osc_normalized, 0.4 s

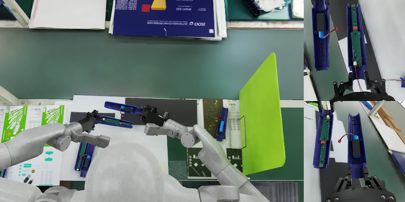R 386 -1 106, 52 80 -30, 75 -26 61, 24. L 351 196 111, 50 -38 -78, -75 26 -61, 24. Camera 24 -31 1277, 33 -1 -94, -1 -100 1

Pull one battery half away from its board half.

[-0.010, -0.034, -0.004, 0.013, 0.027, -0.035, 1.00, -0.010, 0.037, -0.006, -0.023, 0.012, 0.038, 1.00]
